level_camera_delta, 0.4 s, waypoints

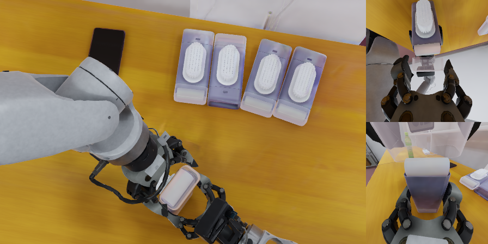R -14 777 129, -80 0 60, 60 0 80, 82. L -12 684 124, 44 86 -25, 61 -8 79, 81. Camera 882, 0 95 33, 100 0 0

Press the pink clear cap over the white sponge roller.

R500500500500500500459 L497524500499500499460
